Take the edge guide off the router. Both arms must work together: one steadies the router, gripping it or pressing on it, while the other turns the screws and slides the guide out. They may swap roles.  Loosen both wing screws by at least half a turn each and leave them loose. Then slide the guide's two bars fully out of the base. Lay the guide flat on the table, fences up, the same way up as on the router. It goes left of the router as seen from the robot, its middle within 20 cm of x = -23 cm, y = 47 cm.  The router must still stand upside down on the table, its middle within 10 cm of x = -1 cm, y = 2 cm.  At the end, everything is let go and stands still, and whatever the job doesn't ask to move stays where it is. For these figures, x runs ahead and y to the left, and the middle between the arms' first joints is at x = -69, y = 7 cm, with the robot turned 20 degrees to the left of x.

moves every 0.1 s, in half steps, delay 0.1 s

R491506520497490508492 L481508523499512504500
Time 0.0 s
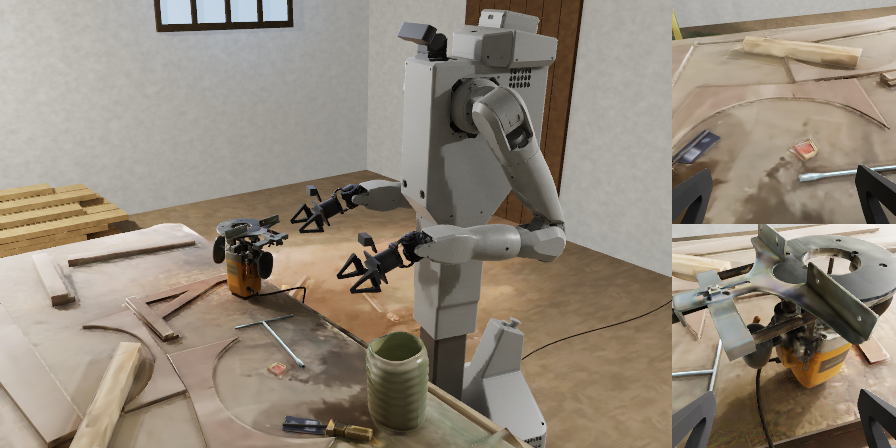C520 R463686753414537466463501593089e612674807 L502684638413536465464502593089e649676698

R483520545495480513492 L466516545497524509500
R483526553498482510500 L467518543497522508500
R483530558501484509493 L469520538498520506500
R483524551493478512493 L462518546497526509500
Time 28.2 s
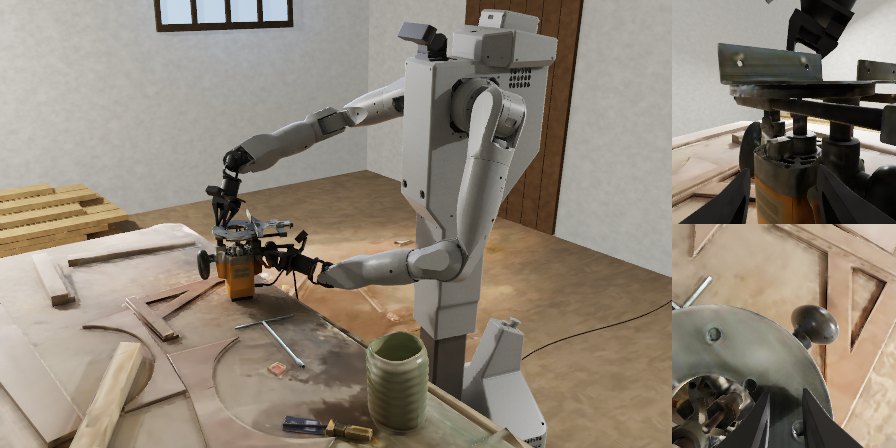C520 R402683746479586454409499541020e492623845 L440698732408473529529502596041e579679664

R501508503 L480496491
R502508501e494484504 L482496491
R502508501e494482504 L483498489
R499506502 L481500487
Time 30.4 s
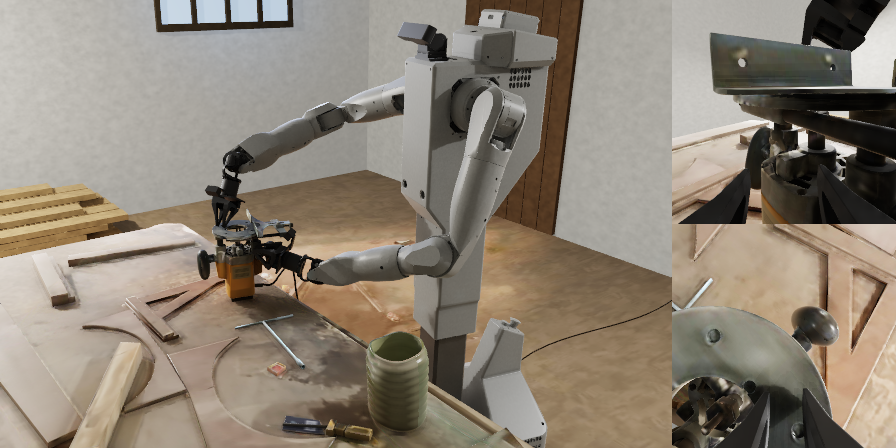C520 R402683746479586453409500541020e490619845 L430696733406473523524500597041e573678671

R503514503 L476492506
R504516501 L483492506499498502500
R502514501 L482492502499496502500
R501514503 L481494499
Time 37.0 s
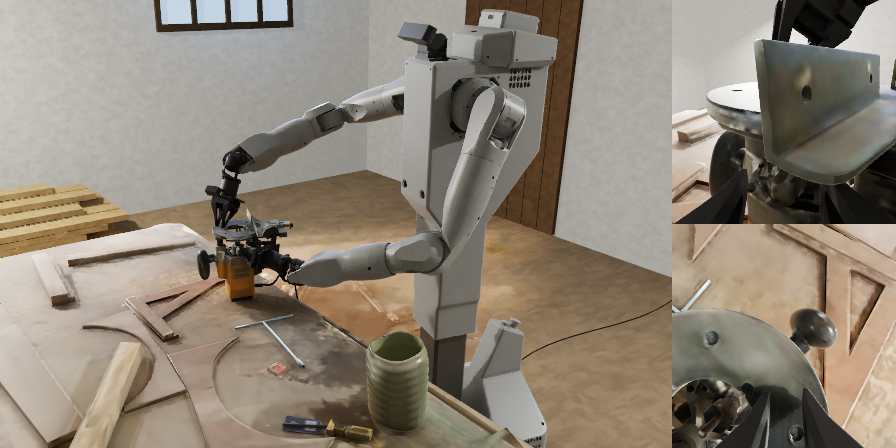C520 R401683746478586453409499541020e490619845 L423696733415482550551501586044e565674666

R506512502 L505494510505466508500
R506514502 L505494508505466508500
R506514502 L504498508504466508500
R506514502 L504500508503466510500e511510568
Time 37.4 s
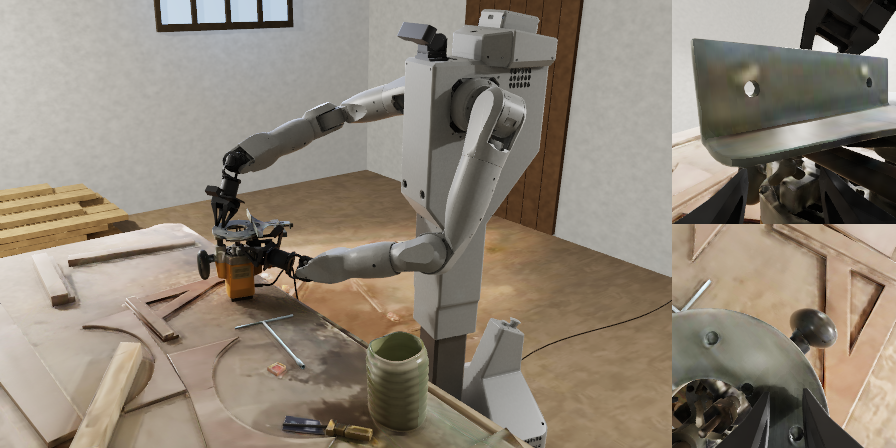C520 R401683746478586453409499541020e490619845 L423695733407476529530501595044e568677674

R506514502 L502500507502480505460e506506547
R506514502 L503502510502496501460
R506514502 L501502503500500500469
R506514502 L500502500498502499475
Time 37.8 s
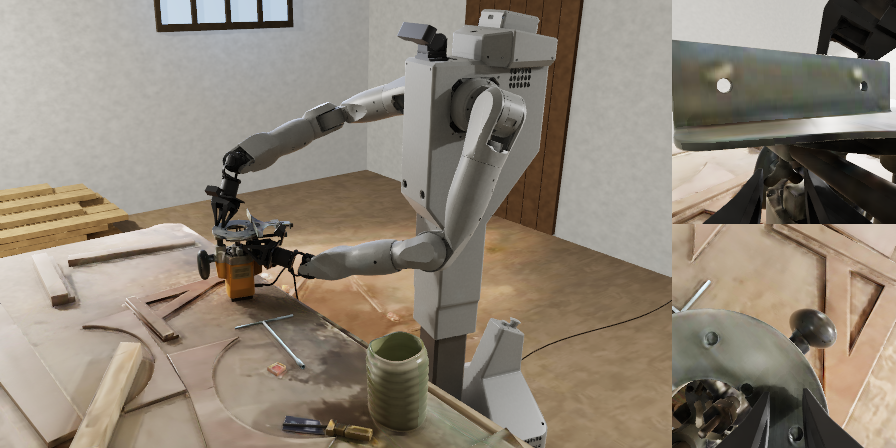C520 R401683746478586453409499541020e490619845 L423694733405473516517499599026e569678682

R506514502 L502502501498502499475
R506512502 L500502500498502499475
R506514502 L501502503497516497490
R506514502 L501502503496532492490
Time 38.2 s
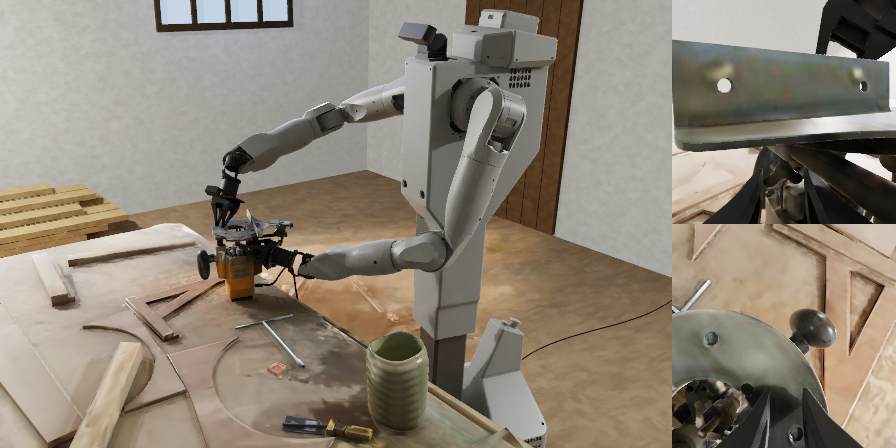C520 R401683746478586453409499541020e490619845 L423694734406473519520499598026e569678679

R506512502 L500502504495540492490
R506512502 L501502503495536492490
R506514502 L501500498496534494490
R506514502 L501502498495536492490
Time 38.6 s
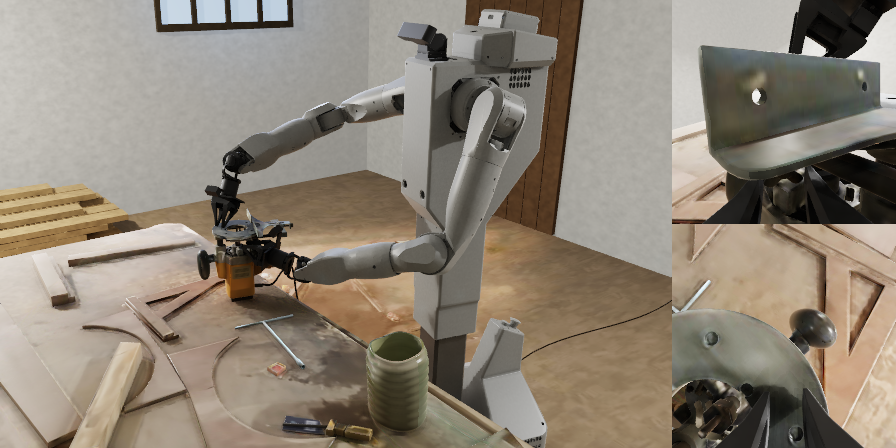C520 R401683746478586453409499541020e490619845 L423694734413479545546500589025e567676670

R506514502 L502502501494538493490
R506512502 L500502500494538493490
R506512502 L500500500493536495490
R506514502 L500500500493536495490
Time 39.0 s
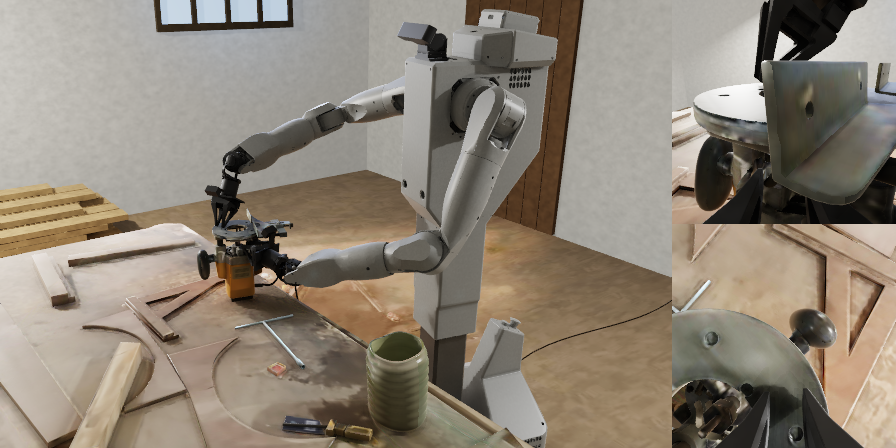C520 R401683746478586453409499541020e490619845 L423694734426485566566500575025e562672663

R506514502 L499500502493536495490
R506514502 L501498503491536495490e456476497
R506512502 L499498502491536495490
R506514502 L502500505493538495490
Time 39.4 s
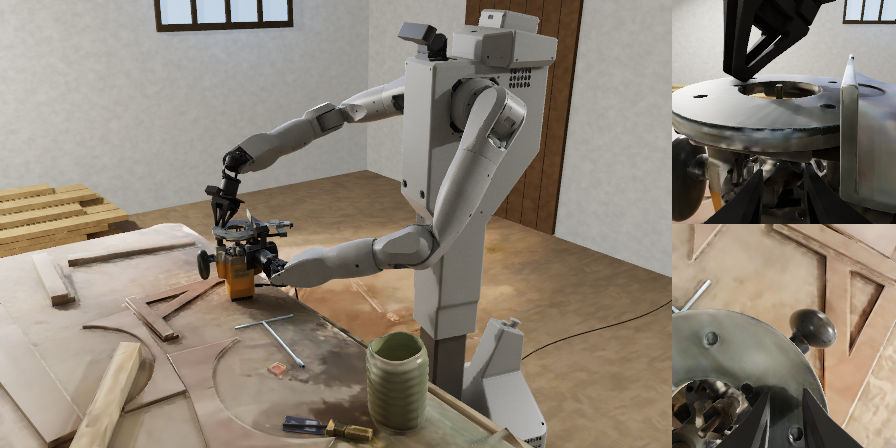C520 R401683746478586453409499541020e490619845 L424695735445492583583500555025e553667661

R506514502 L501500503492538497490
R506514502 L501498503492538497490
R506512502 L501498503492538499490
R506514502 L501498503492538499490
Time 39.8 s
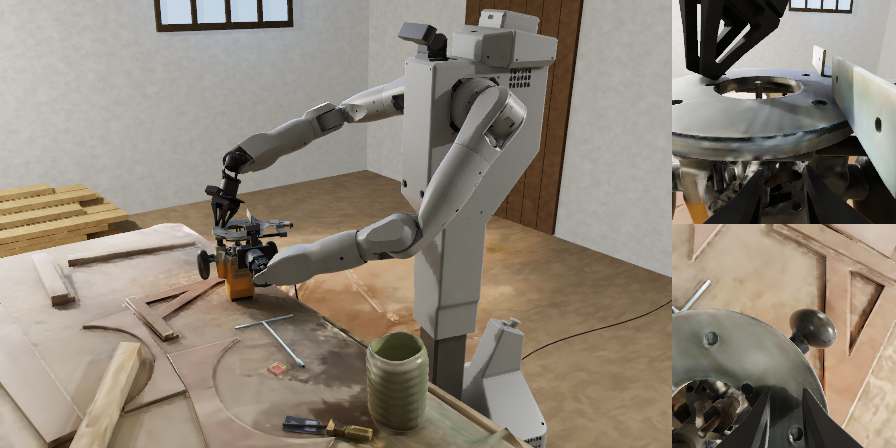C520 R401683746478586453409499541020e490619845 L425695735472498596596500528025e540658665

R506514502 L502498505492538499490
R506512502 L502498505492538499490
R506514502 L502496507494524500490
R506514502 L501496509497510501490e474476531
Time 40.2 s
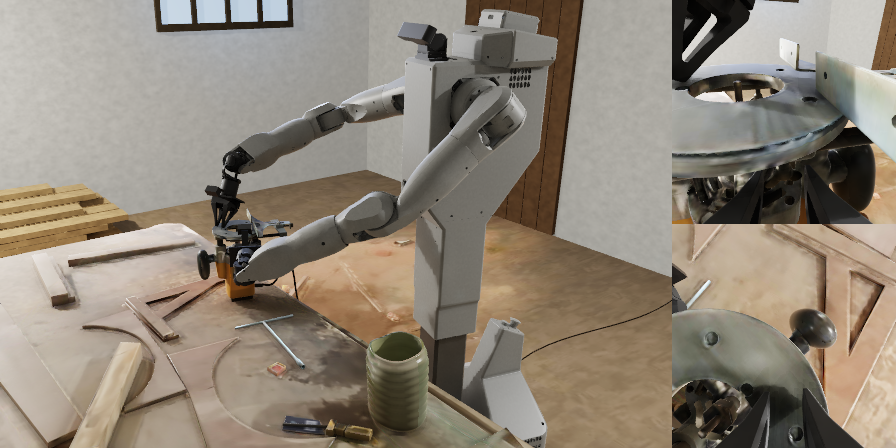C520 R401683746478586453409499541020e490619845 L425695735492503600600500508025e528649674

R506512502 L501496509
R506514502 L503500503
R506512502 L503502503
R506514502 L503502503
R506514502 L504500506
R506512502 L502500505
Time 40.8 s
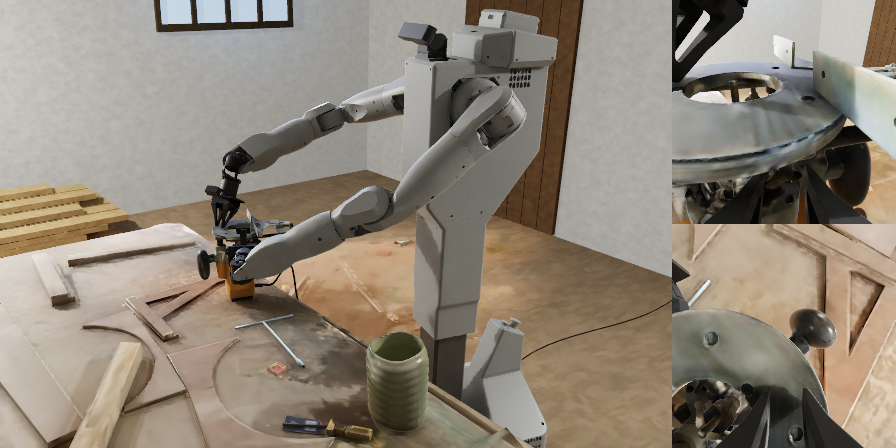C520 R401683746478586453409499541020e490619845 L425695735495504600600500505025e526646677

R506512502
R506514502
R506514502 L501498503
R506512502
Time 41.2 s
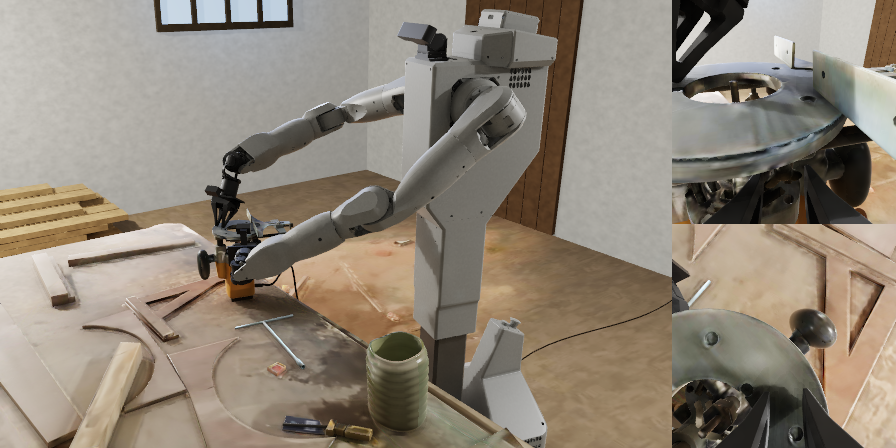C520 R401683746478586453409499541020e490619845 L425695735495503600600500505025e526646677

R506514502 L499500502500500500521
R506514502 L500500500500500500521
R506512502 L499498502500500500519
R506514502 L494500498
R506512502 L496502494
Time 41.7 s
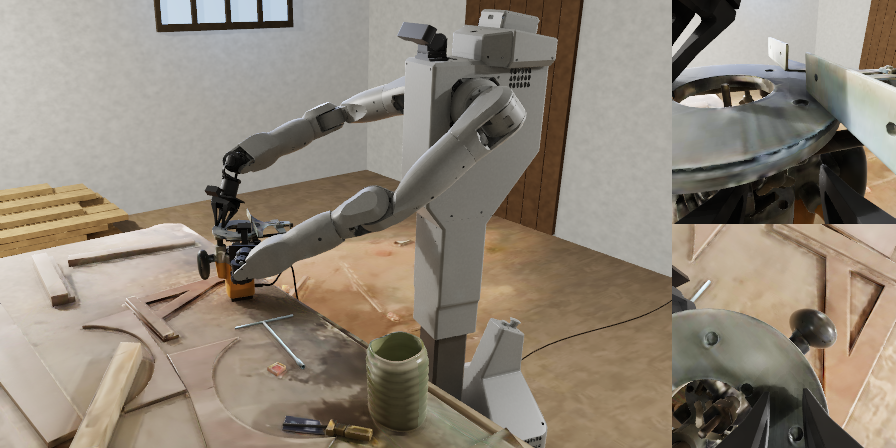C520 R401683746478586453409499541020e490619845 L426695736496503600600500504044e526646677

R506514502 L498500495
R506514502 L497500497
R506512502 L498498499502488501500
R506512502 L496498499506474500500
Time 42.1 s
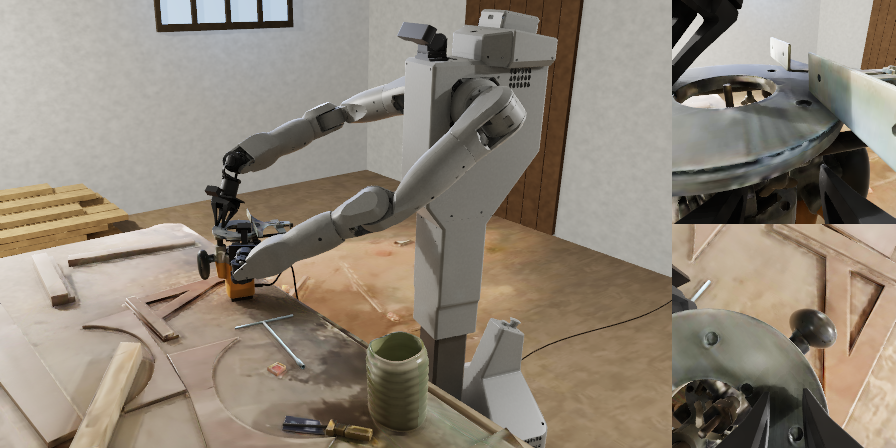C520 R401683746478586453409499541020e490619845 L425695736494504600600500506044e527648676

R506514502 L502498494510466502500
R506514502 L509504493510468502500
R506512502 L510506491508470501500
R506514502 L505506491506470500500
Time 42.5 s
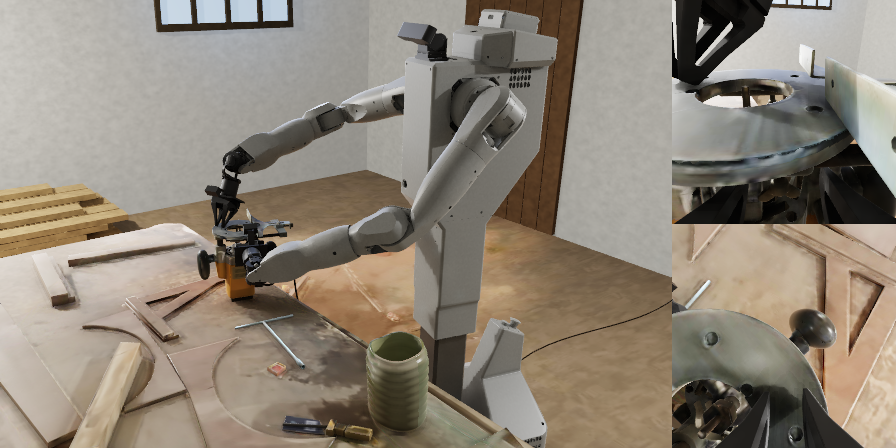C520 R401683746478586453409499541020e490619845 L424695737469497595595500531044e541659665

R506514502 L505506493506470502500
R506512502 L505504493506470502500
R506512502 L508504496508470503500
R506514502 L510508497508472503500
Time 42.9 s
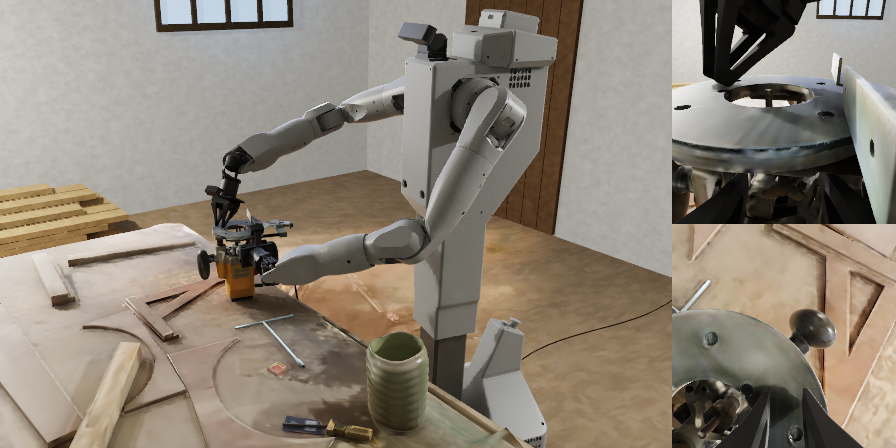C520 R401683746478586453409499541020e490619845 L423694736451493587587500549044e550665662

R506514502 L508508496504484501460
R506512502 L507506498500496500460
R506514502 L506502500497502501470
R506514502 L505498498499502502475
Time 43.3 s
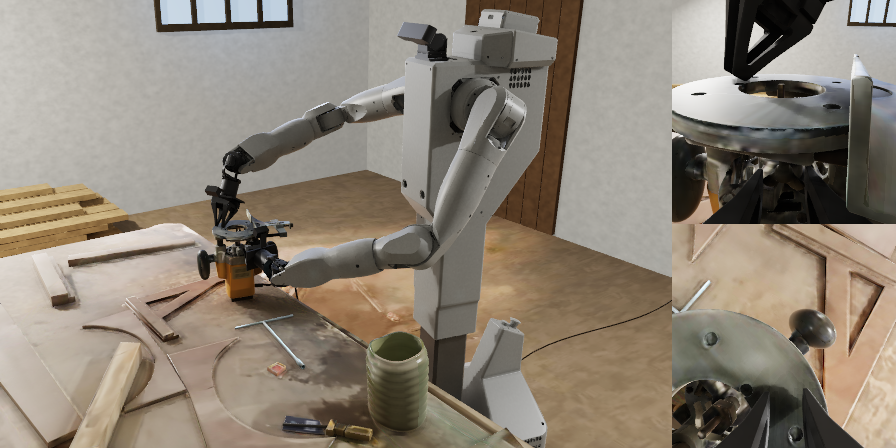C520 R401683746478586453409499541021e490619845 L423695736441490580580499559026e555668662

R506514502 L503498497499502502475
R506514502 L503496497499502502475
R506512502 L504498500496516500490
R506512502 L506498500494530498490
R505514504 L506496502492536497490
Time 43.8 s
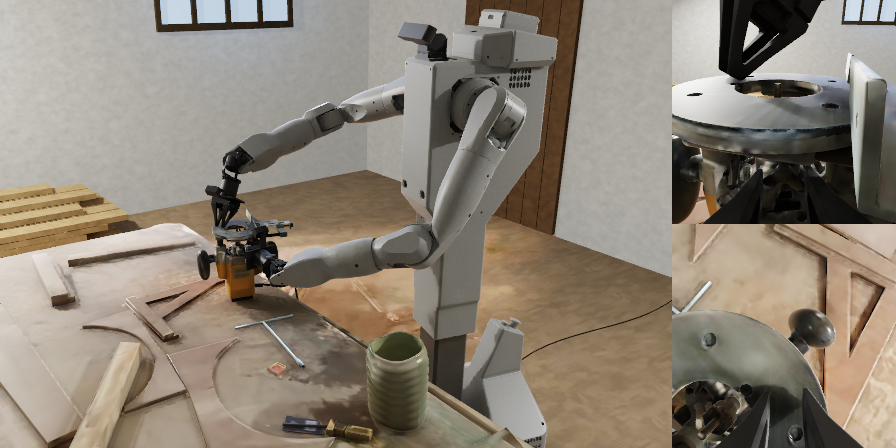C520 R401683745478585452408499540021e490619845 L424695736449493586586500551026e552666662

R505514510 L500498500492532497490
R507512511 L498496499494532498490
R507512511 L500494500494532498490
R507514509 L501496503494532498490
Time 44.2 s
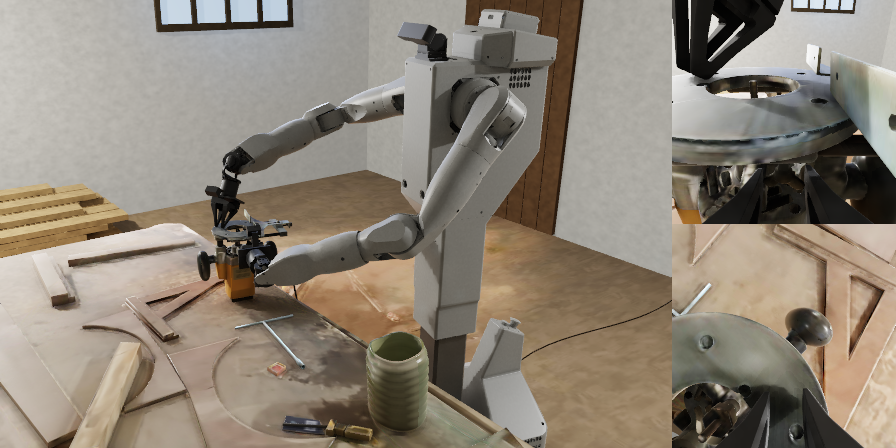C520 R401683745478585453408498540021e490619845 L425695736470498595595500530026e541659665

R507512509 L499496502494532498490
R507512509 L499494502494534500490
R507512511 L501496503492534499490
R507512509 L499496502494520498490
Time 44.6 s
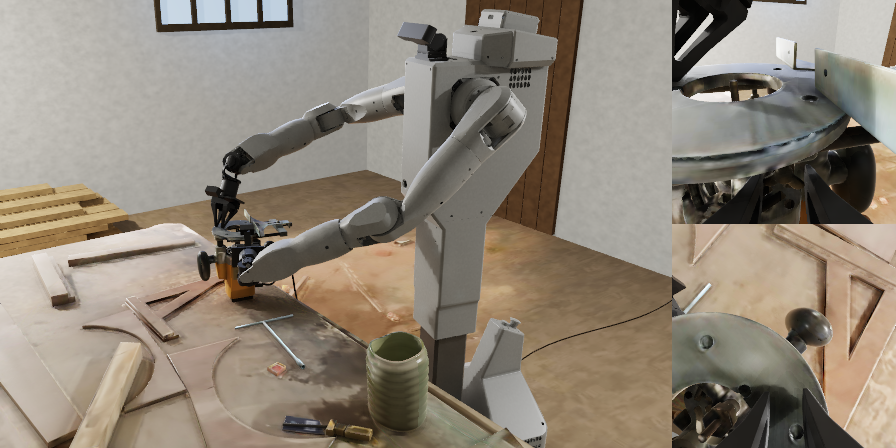C520 R401683745478585453408498540021e490619845 L426695736492502600600500508026e530651672

R507514509 L499494504498508499490
R507512509 L497494501
R507512511
R507512511
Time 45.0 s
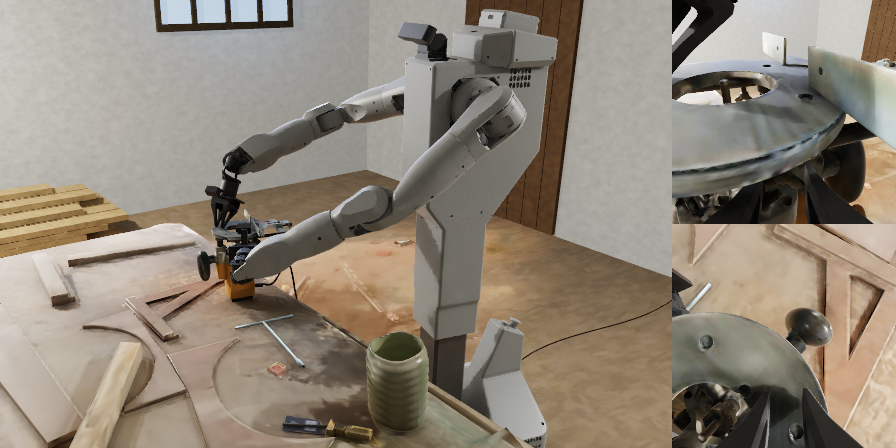C520 R401683745478585453408498540021e490619845 L426695736496505600600500504026e525646677

R507512509
R507514509
R507512509
R507512509
R507512509 L502500501500500500521
R507512509 L502500501500500500521
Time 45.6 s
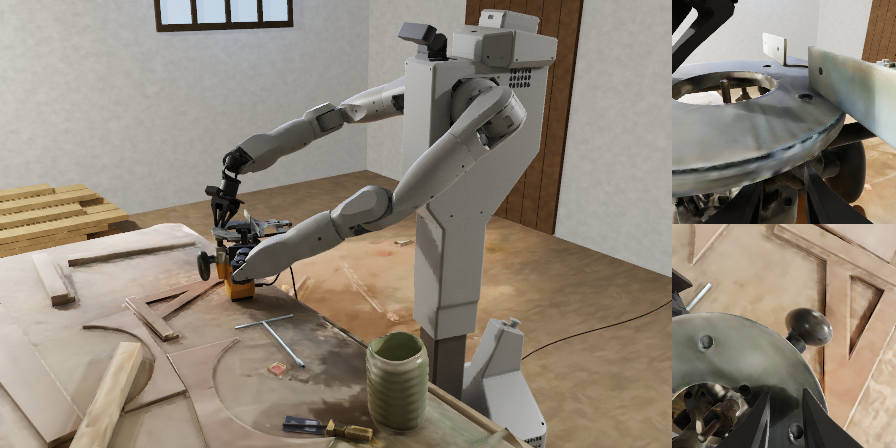C520 R401683745478585453408498540021e490619845 L426695736496504600600500504026e525646677

R507512509 L500500500500500500519
R507512509 L494500500
R507514509 L495500502
R507512509
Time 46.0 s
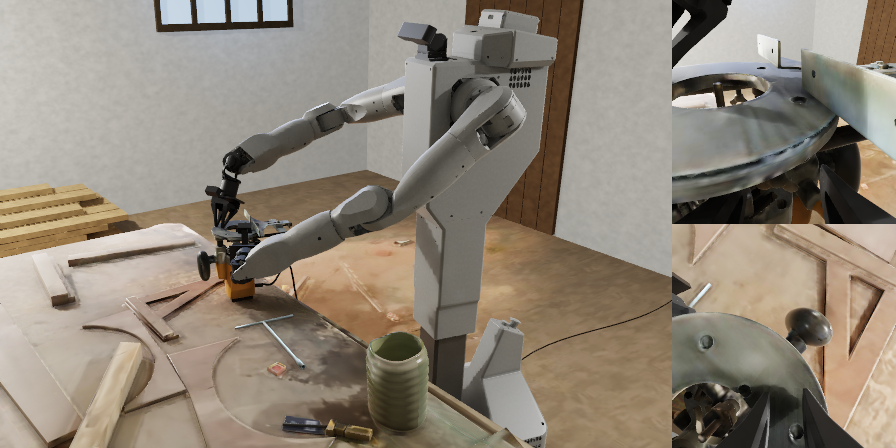C520 R401683745478585453408498540021e490619845 L426695736497504600600500503045e526646677

R507512511
R507512511 L500498470498494499500
R507514509 L503498439494490500500
R507512509 L505500440496492500500
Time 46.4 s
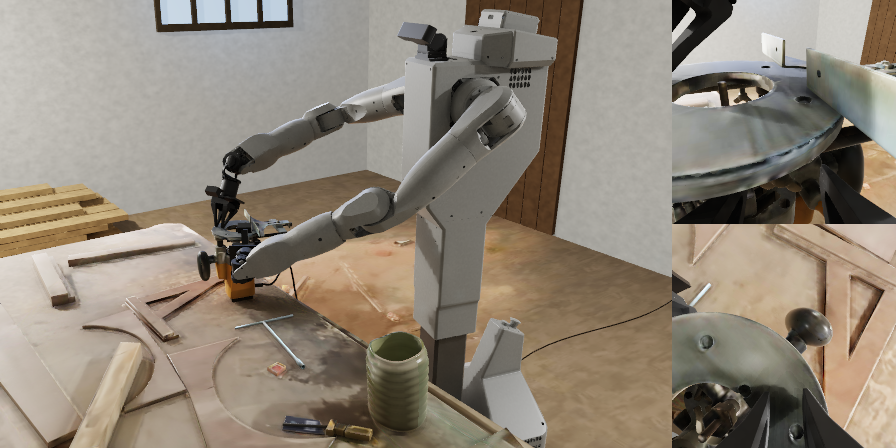C520 R401683745478585453408498540021e490619845 L426694735494504600600500506045e528648672

R507512509 L520500433487488500500
R507512509 L528494448484484498500
R507512509 L537488464487490500500e571530400
R507512509 L547494464484488496500e577526400
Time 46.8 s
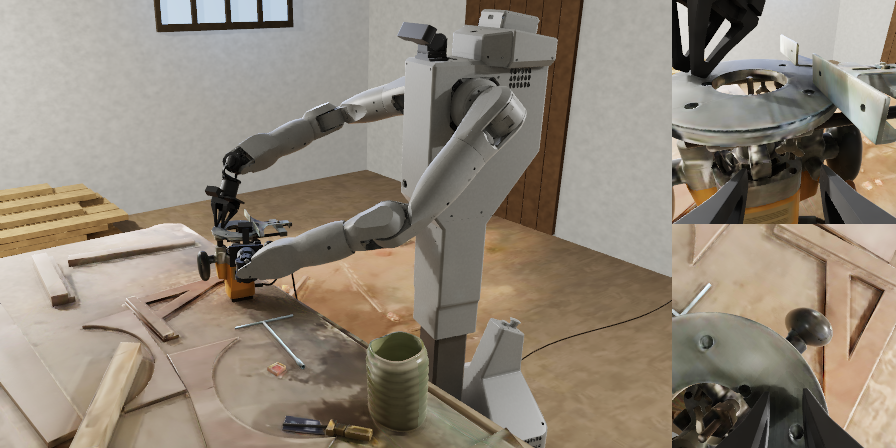C520 R401683745478585453408498540021e490619845 L427691726485510598599501515045e538653656

R507512509 L544500467484488496500
R507512509 L548496467482488496500
R507512509 L538492478486490497500
R507512509 L527494491492498499500
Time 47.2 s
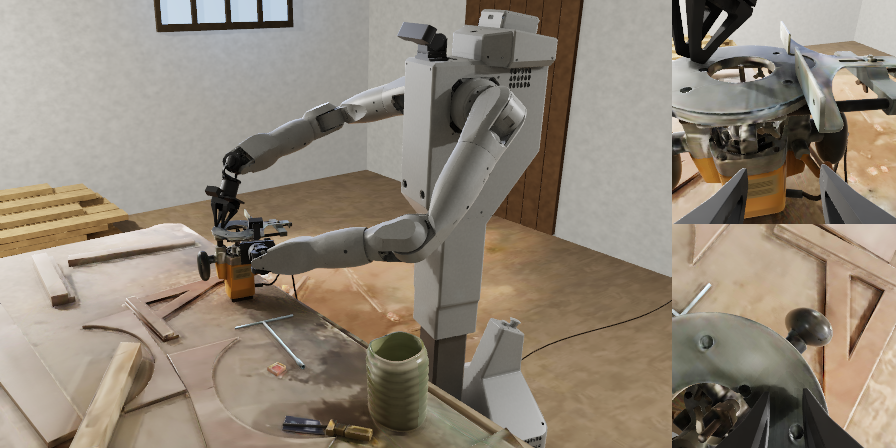C520 R401683745478585453408498540021e490619845 L434689720477520595597500524045e549656642

R507512509 L531492486484490496500
R507512511 L548478492475484493500
R507512509 L560466505469490493500
R507512509 L549472507466494489500
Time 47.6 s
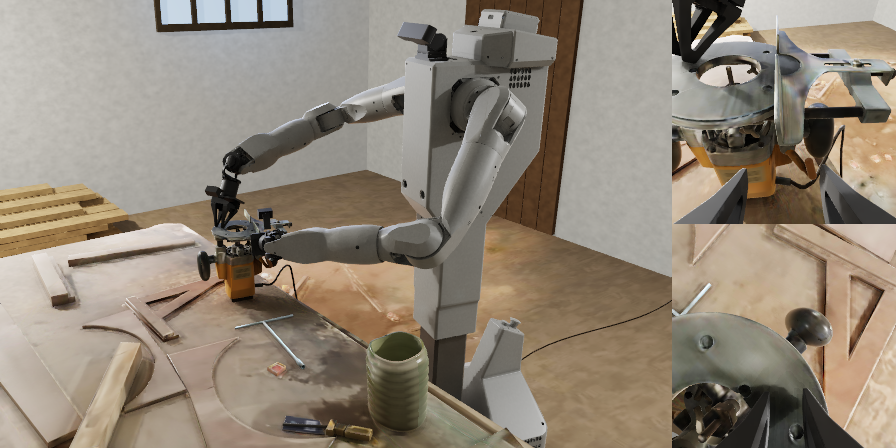C520 R401683745478585453408498540021e490619845 L442685720470535588594499533045e556655632

R507512509 L538468525464496489500
R507512509 L532454540465498491500
R507512509 L530448545467500492500e472480500
R507512509 L528456540466500489500e463480508
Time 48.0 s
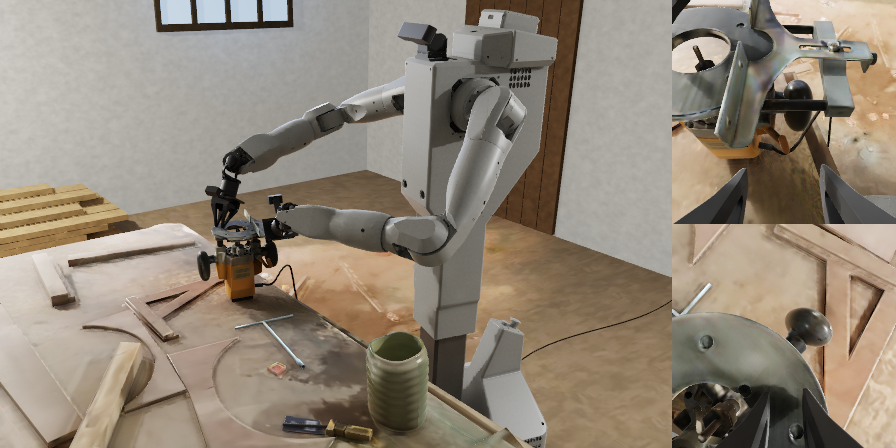C520 R401683745478585453408498540021e490619845 L449680724471557576593499536045e557651626

R507512509 L522472551466500489500
R507512509 L515484557467502490500
R507514509 L505492562471506492500
R507512509 L497498554475506493500e429460531
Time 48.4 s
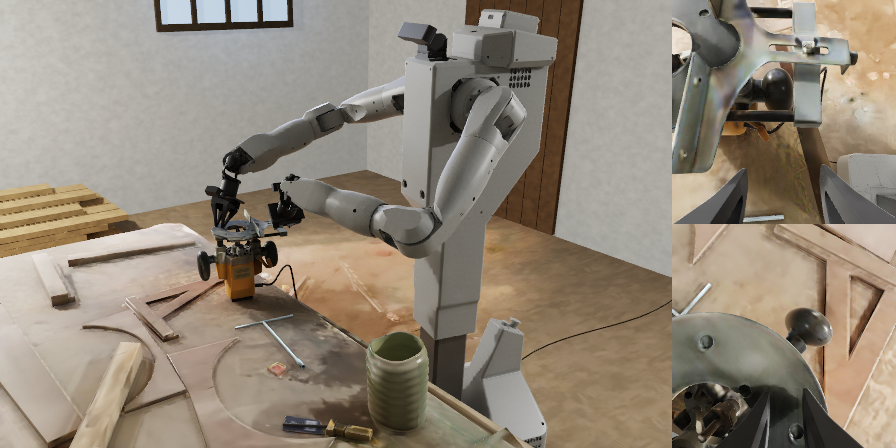C520 R401683745478585453408498540021e490619845 L453677734478578558593499537045e546645630

R507512511 L493502542479506494500e437458526
R507512511 L491496520488502498500
R507512509 L490496516490502498505
R507512509 L497506514488502498505
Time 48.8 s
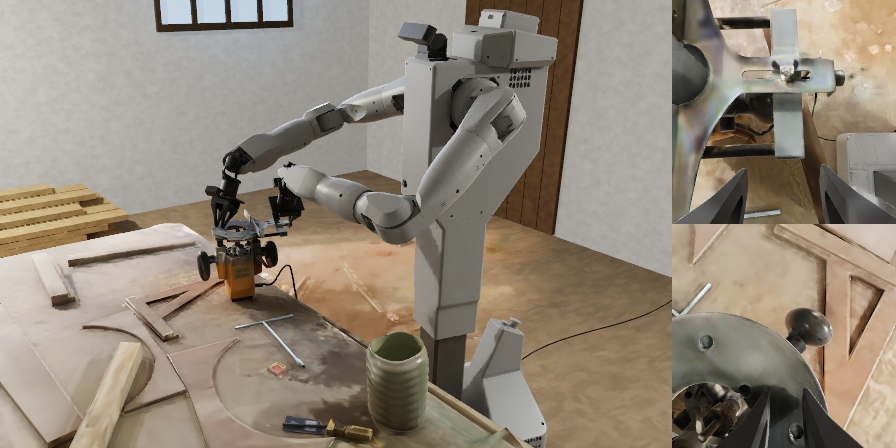C520 R401683745478585453408498540021e490619845 L453678740482584550594500534046e536638634

R507512509 L498508516488502498500
R507512509 L493490519492502499500e449428498
R507512509 L488486515492502499500e452430504
R507512509 L484486509489502500500
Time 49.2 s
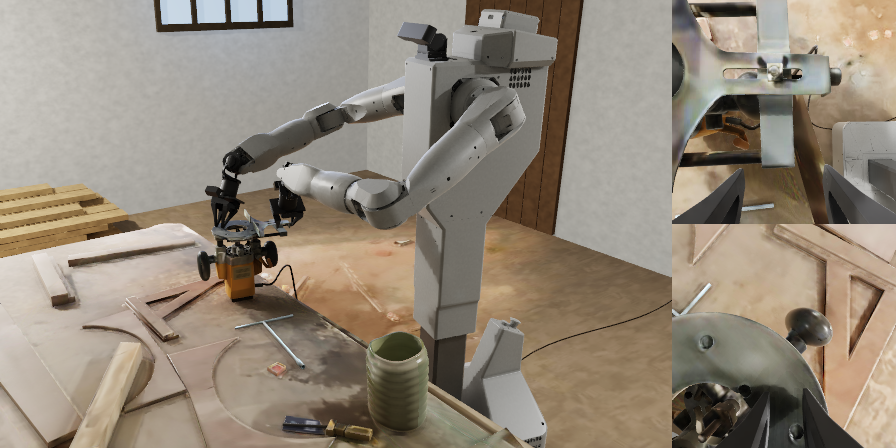C520 R401683745478585453408498540021e490619845 L455681743486589544594498533049e529629634

R507512509 L487492512491502501500
R507512509 L496498516494502500500
R507512509 L501502509e485476507
R507512509
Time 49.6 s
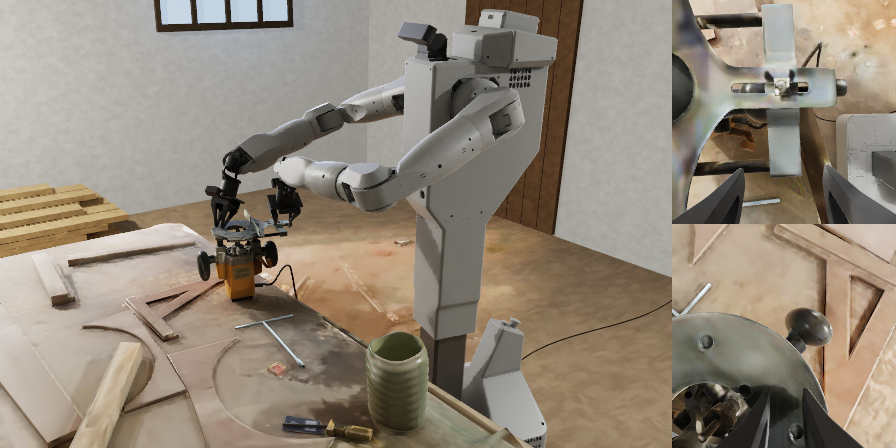C520 R401683745478585453408498540020e490619845 L454680746486591540595500532049e524621635

R507512509 L496496499
R507512509
R507512509
R507512509
R507512509
R507512509
R507512509 L493514512500496500500
R507512509 L488528526500494500500
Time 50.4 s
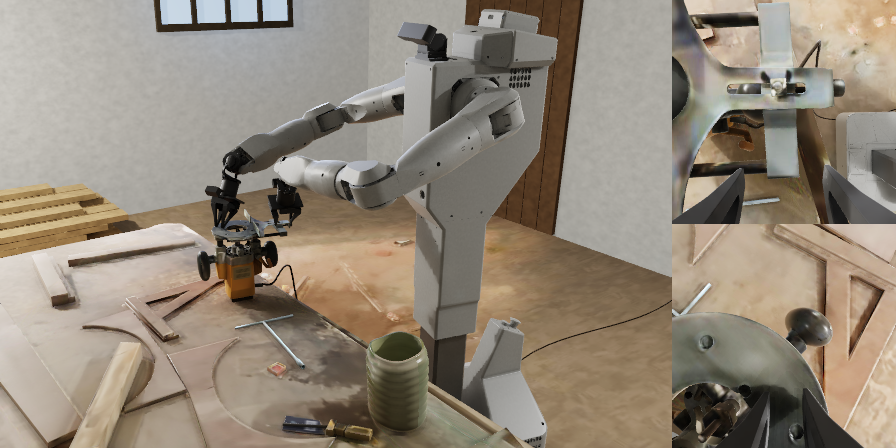C520 R401683745478585453408498540020e490619845 L453680745485591539594501533049e523621636

R507512509 L491538535501494498500
R507512509 L500538540503496497500
R507512509 L502532529e489504524
R507512509 L501528515501498498500e489492513
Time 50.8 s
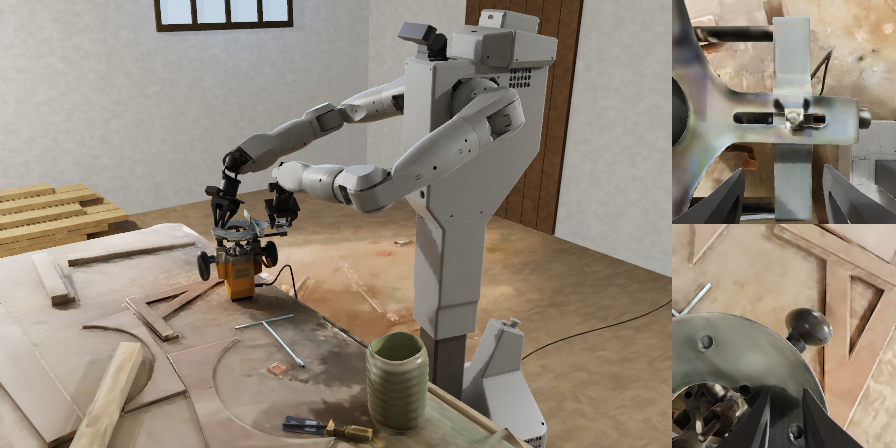C520 R401683745478585453408498540020e490619845 L450687751484590540593500537049e522624641

R507512511 L498516506498498499495
R507512511 L492504505499498502495
R507512509 L499504504500500500460
R507514509 L501502503500500500460
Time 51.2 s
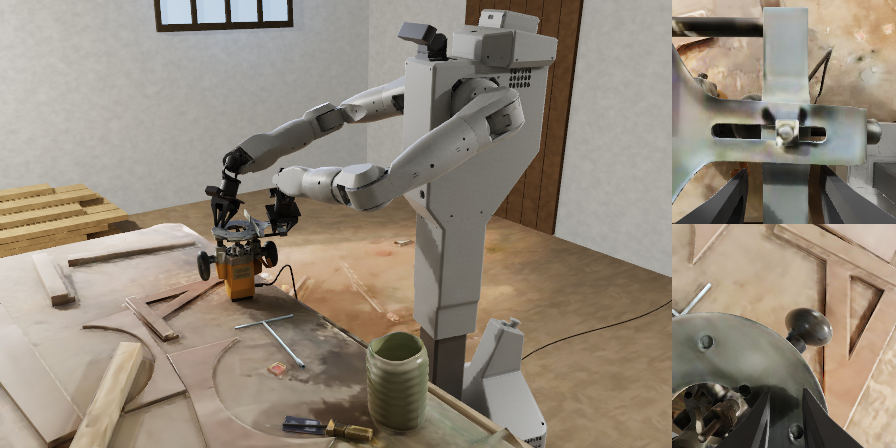C520 R401683745478585453408498540020e490619845 L450690751484591539593500538029e521624643

R507514509 L501500503500500500470
R507512509 L499502502499500502479
R507512511 L499502502499500502479
R507512509 L499500502499500502479e496492499
R507512509 L516500508e500496496
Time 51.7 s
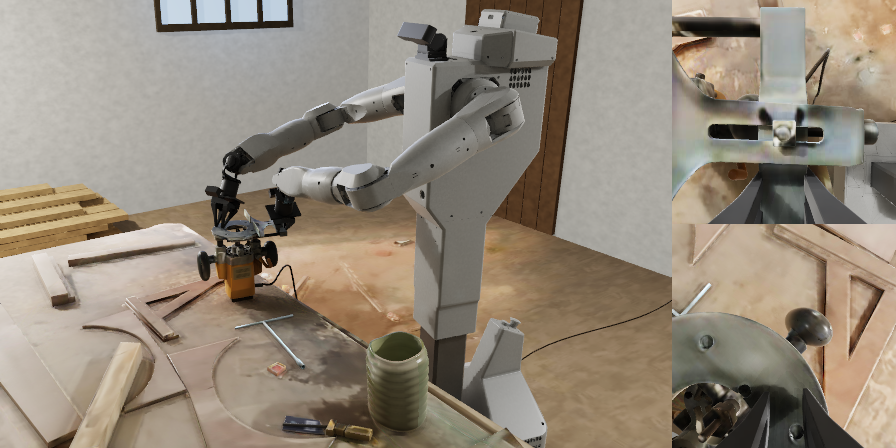C520 R401683745478585453408498540020e490619845 L451690752484591539592499538022e521624643

R507512509 L533496514
R507512509 L555496524
R507514509 L581500534504504495490
R507512511 L564500528505504493490
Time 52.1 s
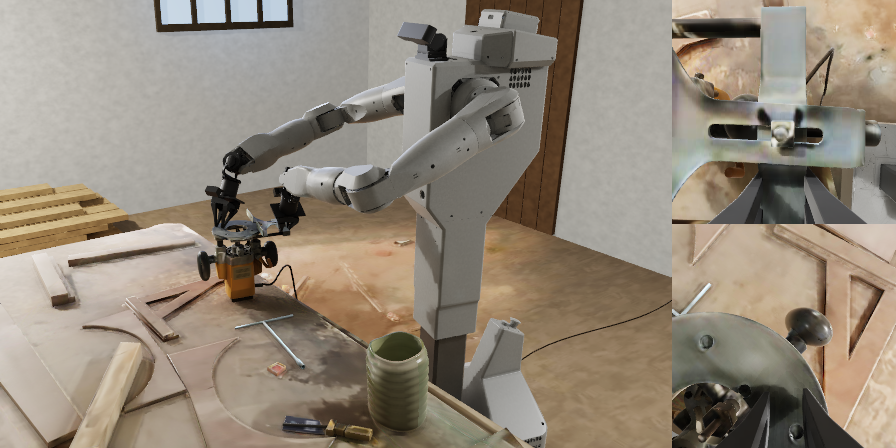C520 R401683745478585453408498540020e490619845 L457690755480591537592504539022e522625642

R507512511 L559496526504502495490e496486492
R507512509 L564496528e494482493
R507512509 L559490526502504494490
R507512509 L561492527504504495490
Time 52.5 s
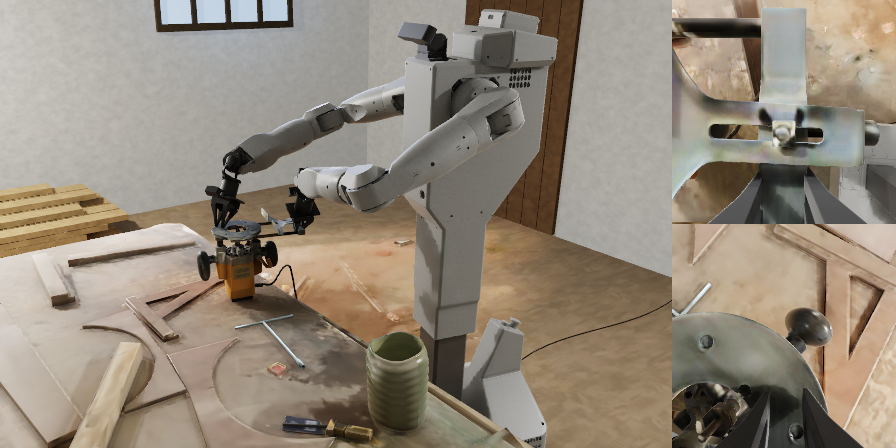C520 R401683745478585453408498540020e490619845 L468691759482591537593503538022e522624641

R507512509 L555492524
R507512509 L556492527e496494499
R507512509 L535492519e489482500
R507512509 L513482516
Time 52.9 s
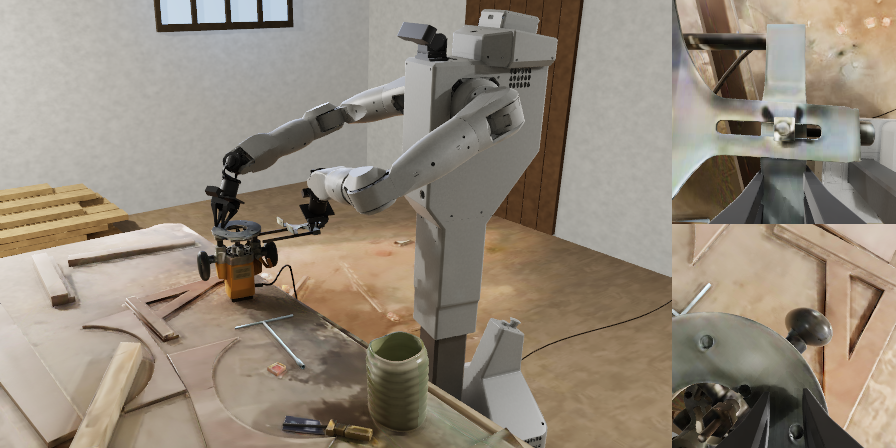C520 R401683745478585453408498540020e490619845 L479694761486592537593499538022e523625641

R507512509 L504474518504500508490
R507512509 L517478523
R507512509 L526486522e490484505
R507512509 L521488518e486476503
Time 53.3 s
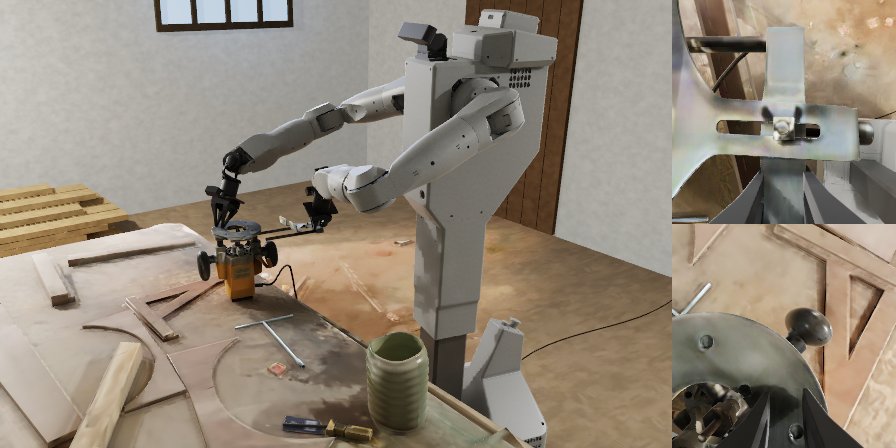C520 R401683745478585453408498540020e490619845 L482693763484592537592500538022e522624641

R507512509 L511482517
R507512509 L500474517505500504490
R507512509 L508480518
R507514509 L513486516e490482505
